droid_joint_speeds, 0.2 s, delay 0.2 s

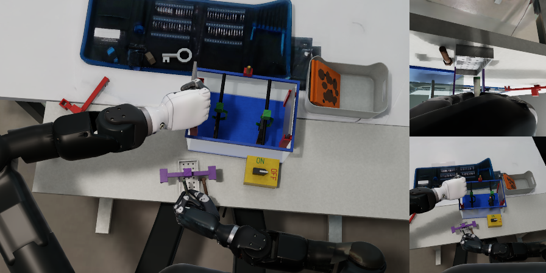R joints -41 -24 81 -21 -121 -3 16, 314 89 64, 73 37 -57, -46 89 0, 6, tips -33 93 166, -35 127 175, -33 94 115, -52 95 112, -70 99 108. L joints -88 57 -82 -18 54 -9 -15, 492 107 258, 70 5 -71, 6 -100 0, 4, tips 4 96 162, 5 128 172, 14 99 111, 32 102 111, 50 107 111. Camera 145 10 1279, 25 5 -97, 20 -98 0

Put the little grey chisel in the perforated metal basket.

[0.02, 0.04, 0.02, 0.20, -0.03, 0.09, -0.14, 1.00, 0.000, 0.000, 0.000, 0.000, 0.000, 0.000, 0.000, 0.000, 0.000, 0.000, 0.000, 0.000, 0.000, 0.000, 0.000, 0.00, 0.00, 0.00, 0.00, 0.00, 0.00, 0.00, 1.00, 0.000, 0.000, 0.000, 0.000, 0.000, 0.000, 0.000, 0.000, 0.000, 0.000, 0.000, 0.000, 0.000, 0.000, 0.000]
